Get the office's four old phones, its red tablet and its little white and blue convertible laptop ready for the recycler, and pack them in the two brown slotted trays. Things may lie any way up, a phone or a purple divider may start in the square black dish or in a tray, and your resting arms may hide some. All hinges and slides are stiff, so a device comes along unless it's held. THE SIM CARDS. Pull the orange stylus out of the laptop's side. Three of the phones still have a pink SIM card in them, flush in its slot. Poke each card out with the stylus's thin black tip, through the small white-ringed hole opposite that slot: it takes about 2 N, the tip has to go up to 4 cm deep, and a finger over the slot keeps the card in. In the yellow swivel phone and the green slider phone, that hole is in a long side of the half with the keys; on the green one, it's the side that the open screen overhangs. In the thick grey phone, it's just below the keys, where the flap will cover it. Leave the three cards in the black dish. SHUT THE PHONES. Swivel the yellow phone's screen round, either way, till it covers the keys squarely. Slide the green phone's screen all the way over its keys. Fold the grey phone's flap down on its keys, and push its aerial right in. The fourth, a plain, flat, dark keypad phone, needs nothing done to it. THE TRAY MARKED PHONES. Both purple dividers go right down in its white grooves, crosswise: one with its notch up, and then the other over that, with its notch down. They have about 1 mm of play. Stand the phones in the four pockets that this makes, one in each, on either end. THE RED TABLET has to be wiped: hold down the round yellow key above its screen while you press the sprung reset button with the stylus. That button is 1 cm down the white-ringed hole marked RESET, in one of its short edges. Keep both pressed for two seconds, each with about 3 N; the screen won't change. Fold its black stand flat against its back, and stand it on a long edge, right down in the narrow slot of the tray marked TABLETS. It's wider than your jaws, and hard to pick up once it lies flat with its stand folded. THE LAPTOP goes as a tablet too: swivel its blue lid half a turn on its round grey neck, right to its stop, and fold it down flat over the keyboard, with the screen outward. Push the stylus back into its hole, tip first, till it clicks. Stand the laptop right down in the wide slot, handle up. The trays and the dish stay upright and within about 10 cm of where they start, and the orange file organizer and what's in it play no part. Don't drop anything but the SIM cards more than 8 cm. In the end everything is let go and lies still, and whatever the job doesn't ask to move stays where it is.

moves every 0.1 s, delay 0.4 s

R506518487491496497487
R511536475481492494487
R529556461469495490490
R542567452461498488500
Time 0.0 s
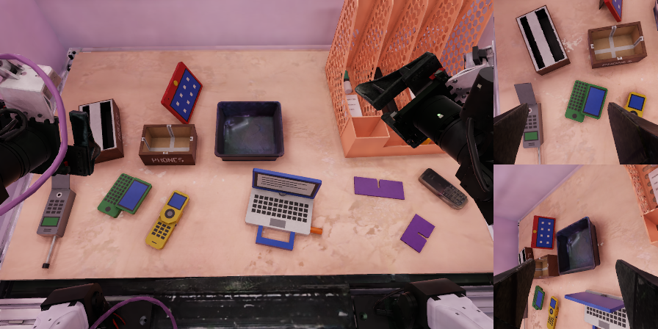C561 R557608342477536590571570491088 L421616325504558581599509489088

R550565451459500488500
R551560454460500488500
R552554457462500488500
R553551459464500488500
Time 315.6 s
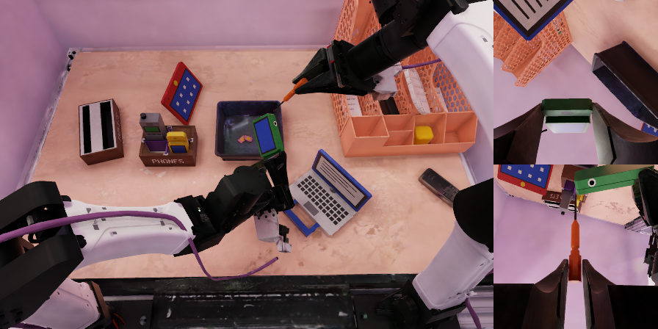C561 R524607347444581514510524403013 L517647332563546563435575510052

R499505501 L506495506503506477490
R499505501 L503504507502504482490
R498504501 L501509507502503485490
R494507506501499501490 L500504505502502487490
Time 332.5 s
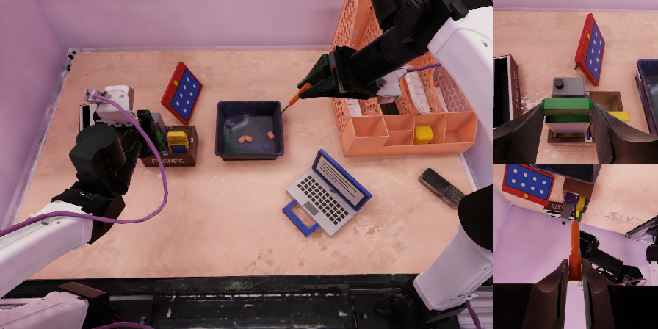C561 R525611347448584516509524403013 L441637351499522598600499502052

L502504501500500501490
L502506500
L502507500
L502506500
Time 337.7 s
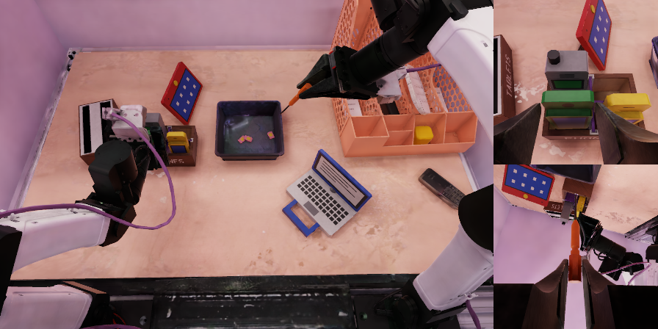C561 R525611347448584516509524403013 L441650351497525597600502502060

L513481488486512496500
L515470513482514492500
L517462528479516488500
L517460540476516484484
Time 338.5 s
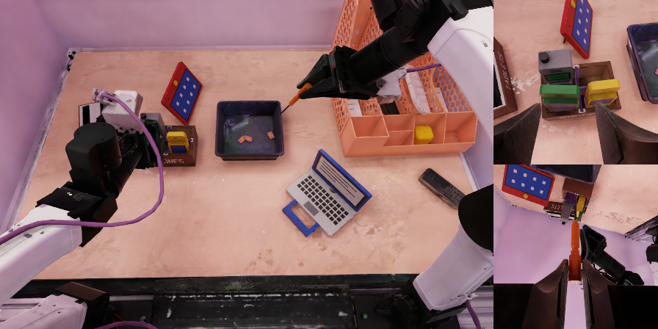C561 R525611347448584516509524403013 L444641345508537592600500491060

L509517563476511474500
L508525553481509477500
L506526547486507479500
L502525535490504484500
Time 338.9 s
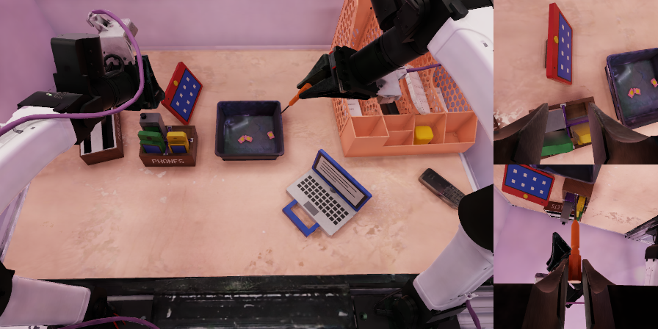C561 R525611347448584516509524403013 L447630370528555579596478481044

L498521531493501488500
L497508520496500491500
L497497511498500493500
L498487504500500495500
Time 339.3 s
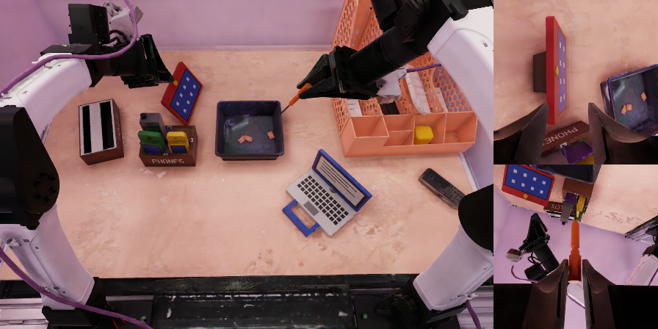C561 R525611347448584516509524403013 L448643390544562565588457481044

L498482504502500496500
L498484504502500496500
L497485504502500496500
L497486504502500497500
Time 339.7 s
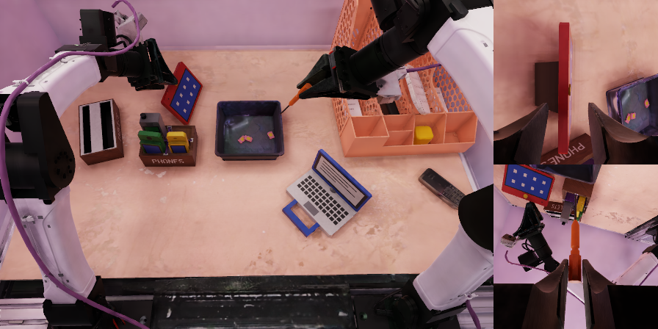C561 R525611347448584516509524403013 L448651395548564560586451484044

L497491502
L499496500
L501499499
hold
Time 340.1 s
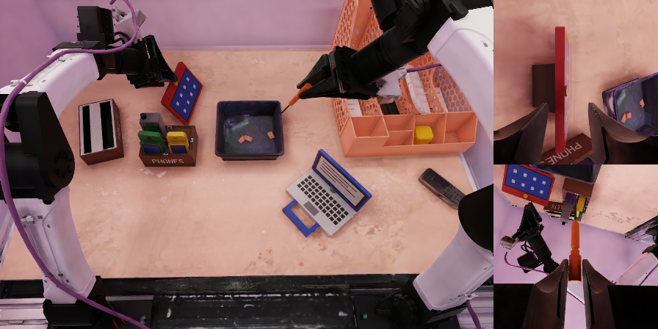C561 R525611347448584516509524403013 L448649395549563560585450483044

hold
hold
L505507502
L508513505
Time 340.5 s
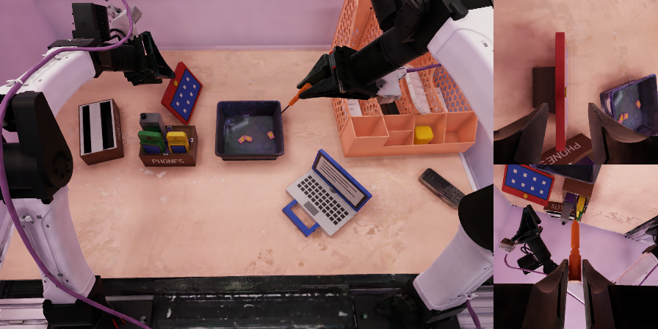C561 R525611347448584516509524403013 L447647396550561561584448483044

L510517506
L511521508
L509525508
L509525507
L508521506
L508519505
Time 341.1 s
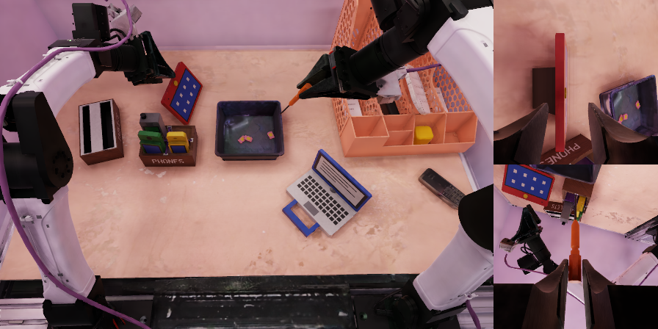C561 R525611347448584516509524403013 L447647397550561562584448483044

L507519506
L508521506
L508523506
L507520505
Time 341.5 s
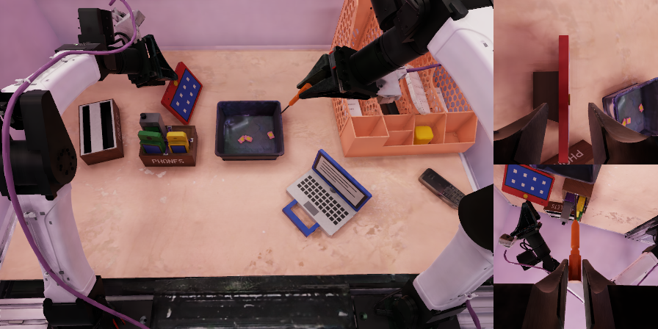C561 R525611347448584516509524403013 L448651398550561561583447484044

L506517504
L504514504
L504513503
L504513503
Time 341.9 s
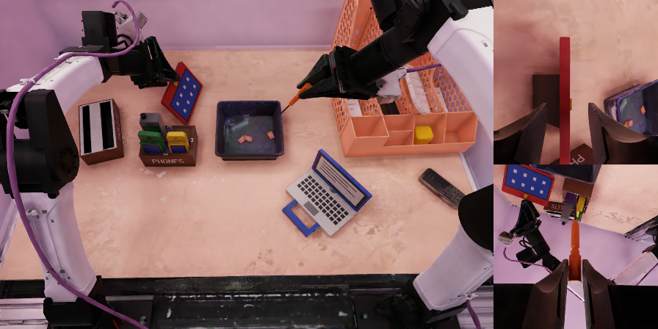C561 R525611347448584516509524403013 L449653399551561561583447483044

L504513503
L504513502
L503512500
L501508499499500500460
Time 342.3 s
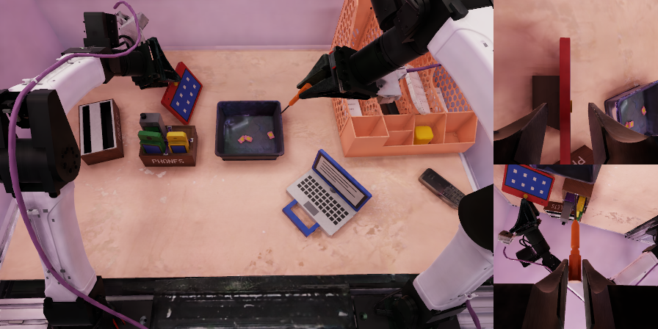C561 R525611347448584516509524403013 L449653399551560562583447483044

L499503499500500500460
L498500500500500500469
L499500499500501500490
L499500499500501500490
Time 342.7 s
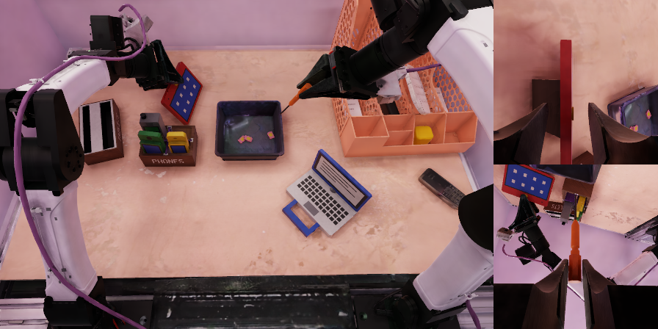C561 R525611347448584516509524403013 L450656400550561562584449483044

L500500499500501500490
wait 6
R498487490498493507490 L502486498501503501490
R495473481496487514490 L503472497503506502490
R492452484501480528490 L512446498513513502490
R491436490507477540490 L521421500523518502490
R494448497511479542490 L534397498536524502490
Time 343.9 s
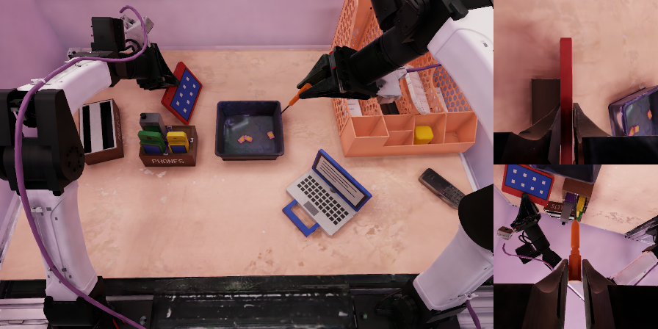C561 R525611347447584516509524403013 L450657400550561562584449483011

R498464501513483540490 L543374494548529503490
R499486497508488531490 L551363483558533503490
R501501494504492524490 L554367473563535504490
R500496493505494516490 L550392459563534504490
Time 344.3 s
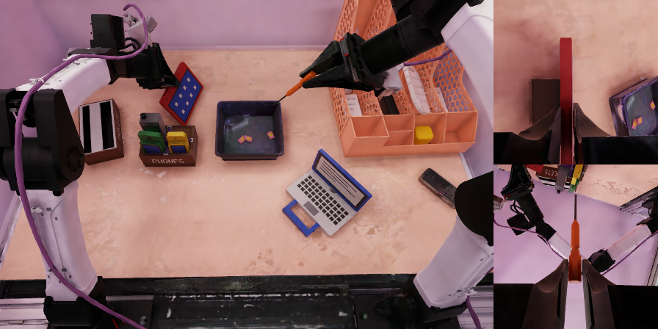C561 R525601346429570508515527405013 L452655399554561559584452473011

R499486493507496512490 L547413452562533505490
R499477494509497509490 L541438442561530505490
R499478494508498507490 L538449437561528504490
R500480493507498506490 L531461436559524502490
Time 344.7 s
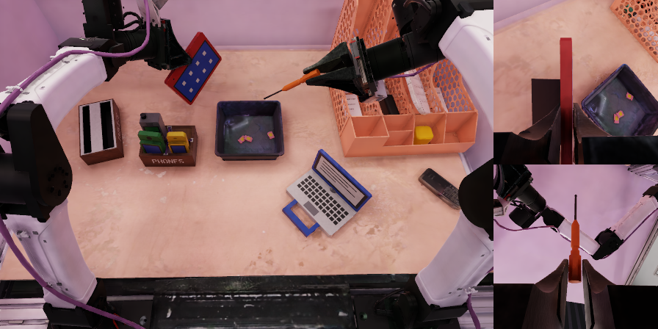C561 R525601346414550502515530406013 L464630394567541561573471439011

R500481493506498505490 L525467439556520501490
R501483493506498504490 L517476448547515499490
R501488495504499503490 L512485456538512499490
R501494498 L508490466528509498490
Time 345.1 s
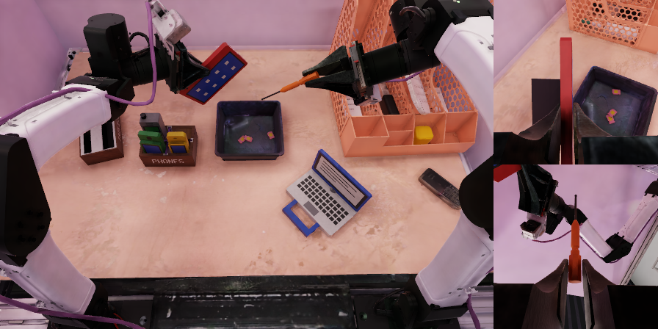C561 R525602347411545501515531406013 L479622374585518549548512413011

L506495473521506498490
R494504505500501500490 L504486484517504497490
R487507510501502500490 L503478493514502497490
R484512506500501499490 L501473500512501497490
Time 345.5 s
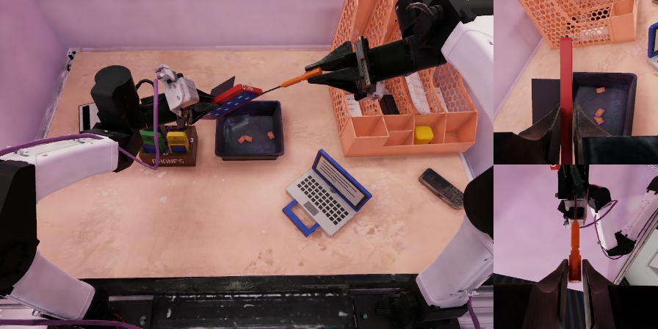C561 R525598345409541502515537408013 L485628357592507537532539414011

R482514500498499499490 L501475502510500498490
R485510497498499499490 L501478501509500498490
R490506498 L501478501508500498490
R495503500 L500479501507500498490
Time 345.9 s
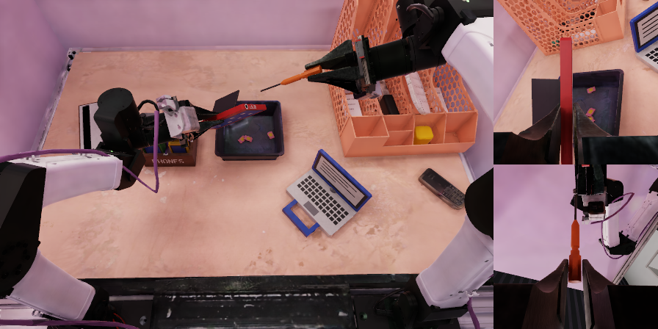C561 R525598346409540503514539409013 L486631351594505534528546416011

R496501501 L500482501506500498490
R496502500 L500486501504499499490
R496503500498501498490 L500492502
R496503500498500498490 L500497502
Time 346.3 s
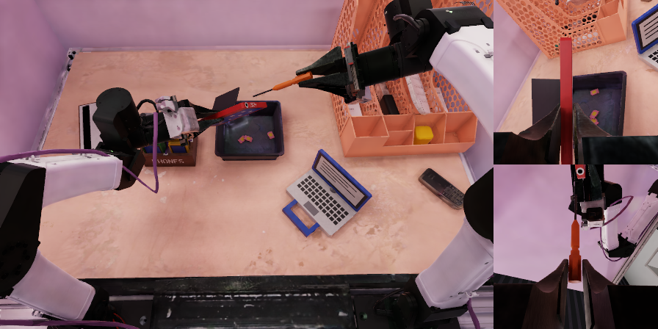C561 R522601345408540502515538409013 L486630351594503533528549417011

R497503499 L500500503
R498503500 L500501503
R500503501 L500501502
R500502501 L500502502
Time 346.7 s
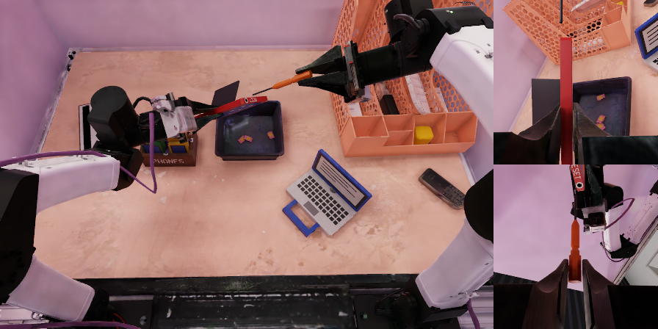C561 R521601346408540502514538409013 L486625351594500533528553420011

L500503501
L500503501
L499503501
L500503500
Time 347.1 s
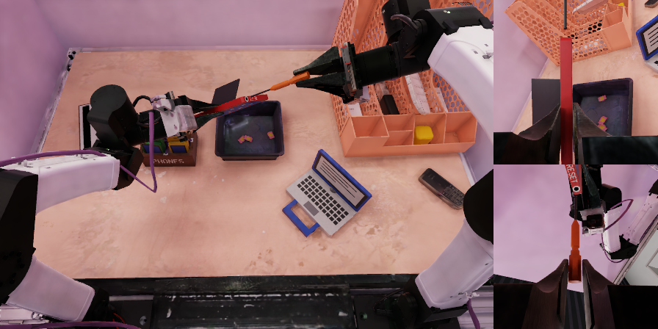C561 R521601345409541502515538409013 L487625351594500533528553420011

L500502500
hold
hold
hold
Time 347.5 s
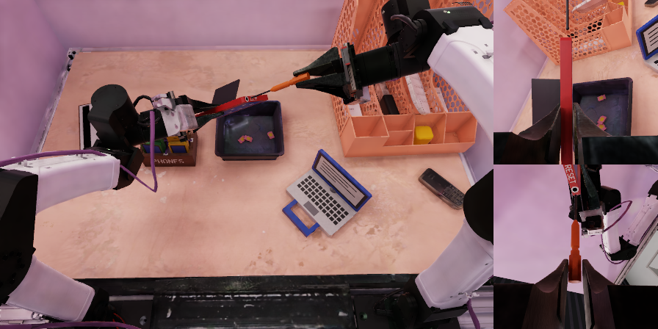C561 R521601345409541502515537408013 L487625351594500534528552420011

hold
hold
hold
hold
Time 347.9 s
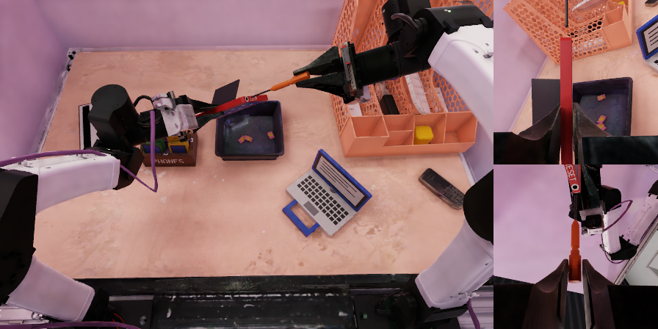C561 R521601345409541502515537408013 L487625351594500534529552420011

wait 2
R498503502
R496505503
R494506503
R494507504
R496507504
R499508504
R500508504
R500509503
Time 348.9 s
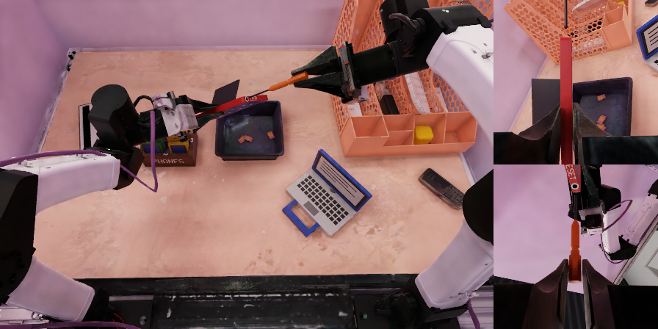C561 R519601345409541501516538409013 L487625351594500534529552420011

R500509503
R500508502
R500504502
R500502501
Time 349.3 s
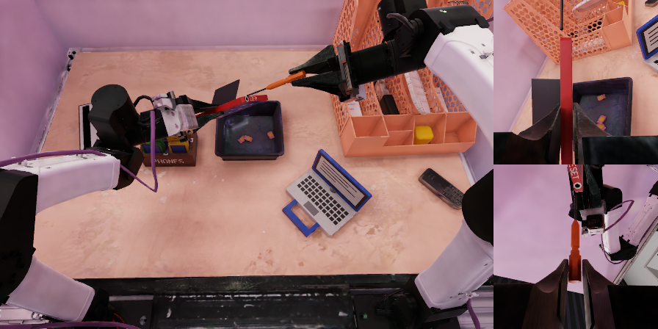C561 R519600345409541502516539409013 L487625351594500534529552420011

hold
hold
hold
R501500499
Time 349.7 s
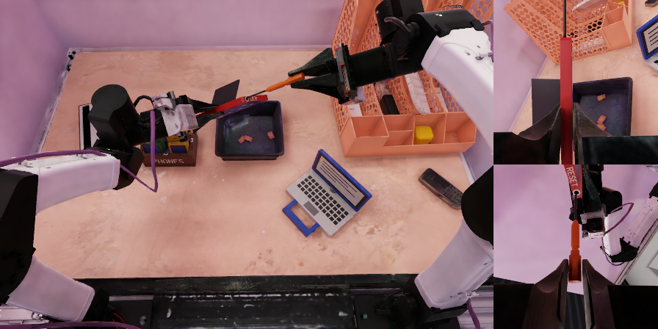C561 R519602346409541502515537408013 L487625351594500534529552420011

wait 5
R502500500500500499490
R504500500
R504500500
R503499501
R501498501
R501498501
R501497502
R501497502
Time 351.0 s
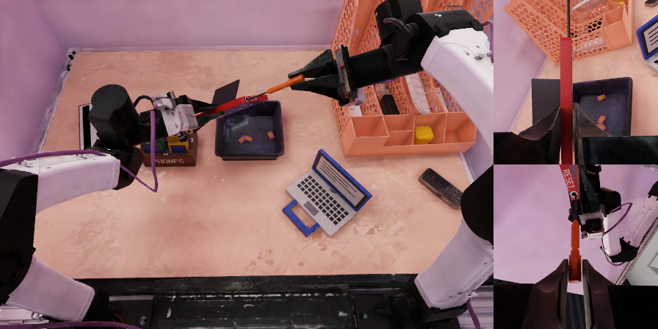C561 R519603346409542501516535408013 L487625351594500534529552420011

R501497502
R501497502
R501497501
R501497501
R501498501
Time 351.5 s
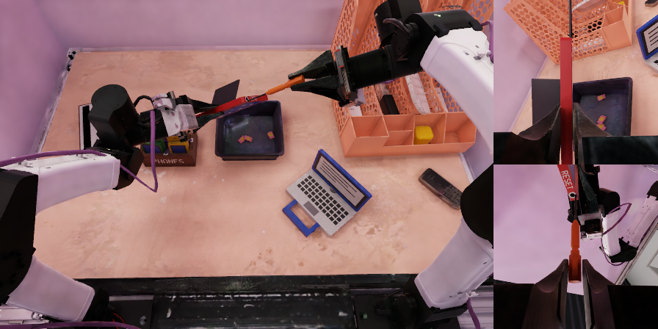C561 R519603345409542500516535408013 L487625351594500534529552420011

hold
hold
hold
hold
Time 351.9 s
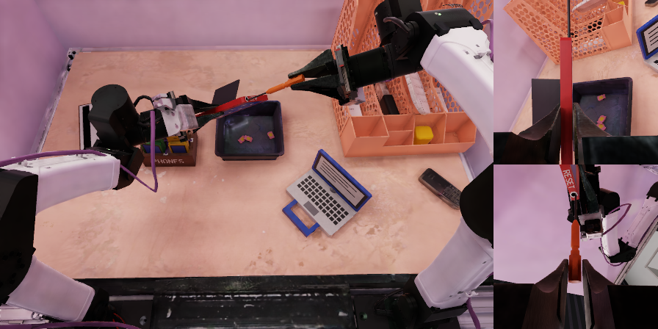C561 R519603346409542501516537408013 L487625351594500534529552420011

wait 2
R497501499
R494502499
R493503499
R492504500
R494504499
R494504498
R494504497
R495504496
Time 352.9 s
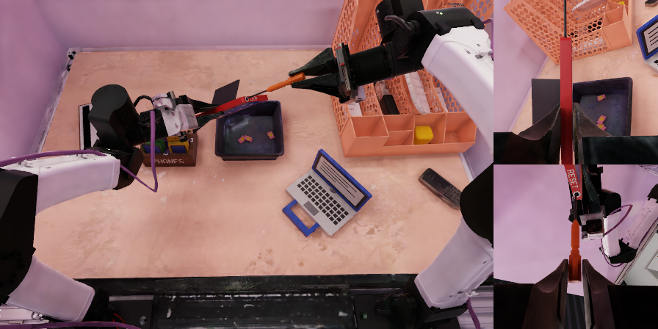C561 R519603347409542502516538409013 L487625351594500534529552420011

R494504496
R494504496
R495502496
R496501495
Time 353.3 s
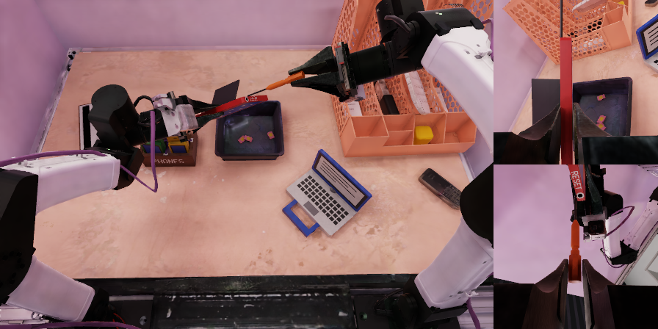C561 R519603347409542503515539409013 L487625351594501534529552420011

R496500495 L500497501
R497499495 L500497500
R497498495 L501496500
R497498495 L501496500
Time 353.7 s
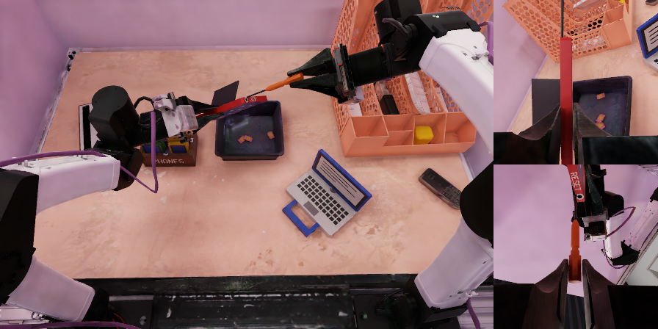C561 R518604348409542503515538408013 L486626351594501535529552419011

R497498495 L501496500
R498499496 L501496500
R499500497 L501496500
L501496500
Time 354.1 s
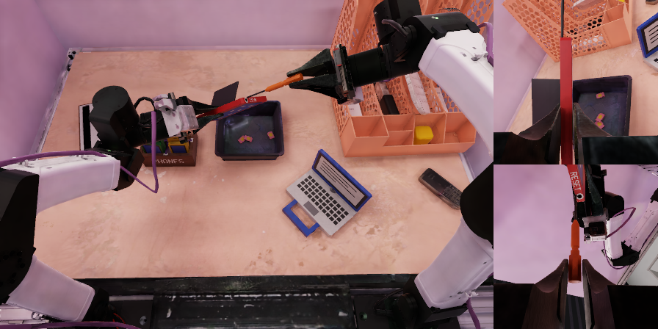C561 R518604347409542503514538408013 L486626352594501535529551419011

L501496500
R504500497 L501496500
R506498496 L501496500
R509498495498499500490 L501496500
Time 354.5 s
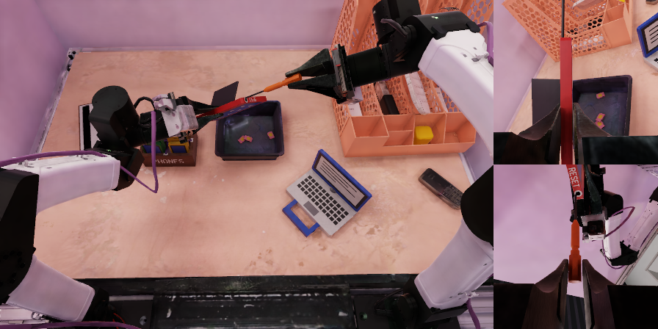C561 R518603347409542503515538409013 L486626352594501535529551419011

R509497496 L500496501
R506498501 L500496502
R504497505501499501490 L499496503
R501498509 L499496504
R501499509 L499497504
R501501510 L499499504
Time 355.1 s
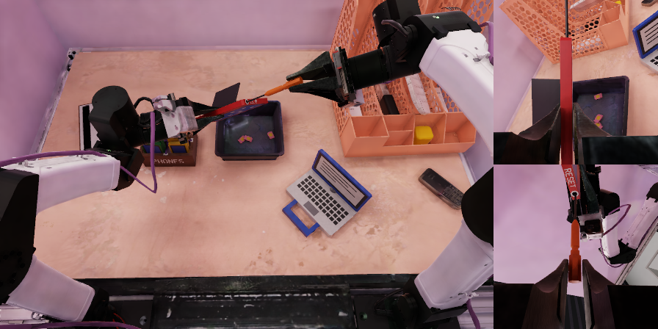C561 R518604345410543501516536408013 L487626351595501533527551419011

R502503509 L499501503
R501503509 L499501503
R502503509 L499501503
R502503508 L499501502
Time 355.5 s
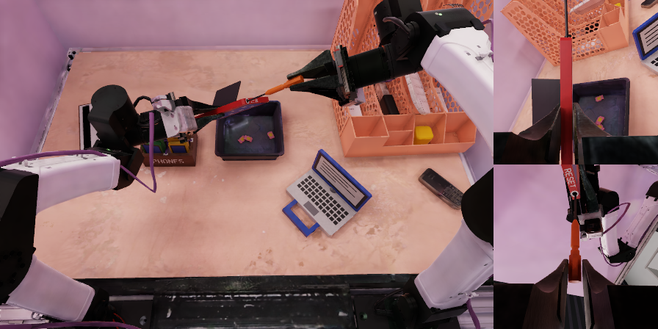C561 R518603345410543500517536408013 L487625351595500532527552419011

R502503507
R502502505
R502501503
R503501502
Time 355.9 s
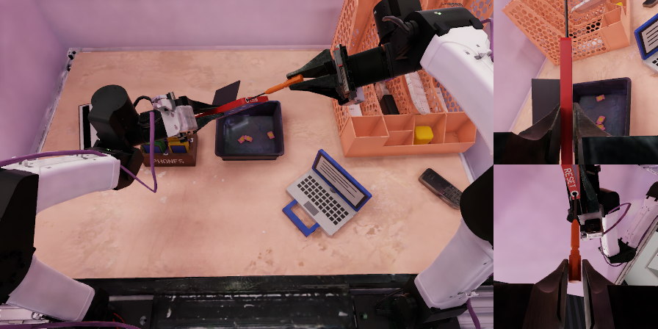C561 R518603345410543500517536408013 L487625351594500533528552420011

R503500501
R503498501
R503498501
R503498501
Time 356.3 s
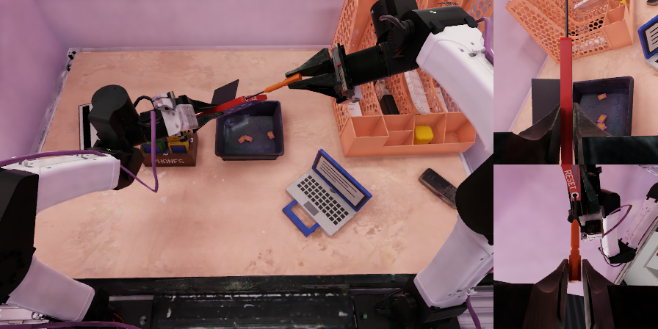C561 R518603347409542500517537409013 L486625352594501535529552420011

R502498501
R501498501
R500498500
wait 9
R502498499502502500490
R504498499502504500490
R504498498502503500490
R504497500501503499490
R503498502
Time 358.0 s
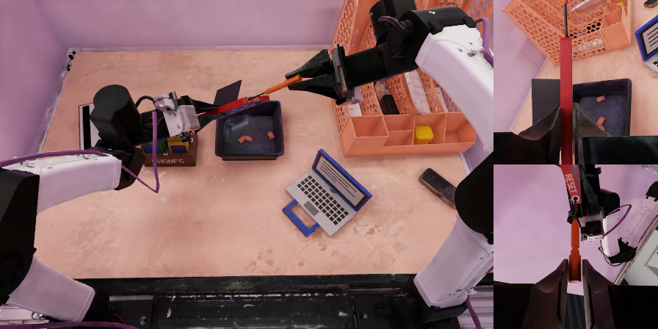C561 R518604346409542499518536408013 L488625351594500533528552420011

R503499502
R503499502
R503499501
R502499501
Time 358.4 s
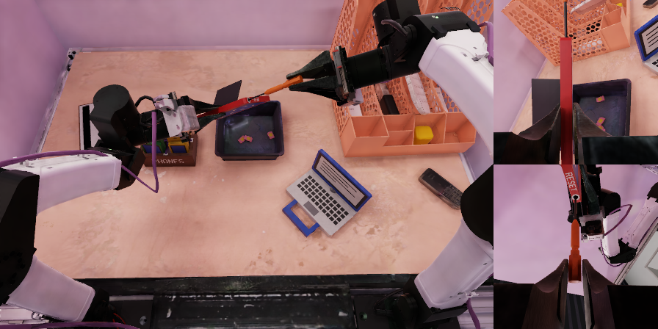C561 R518604346409542501516537408013 L488625351594500533528552420011

R502499501
hold
hold
hold
hold
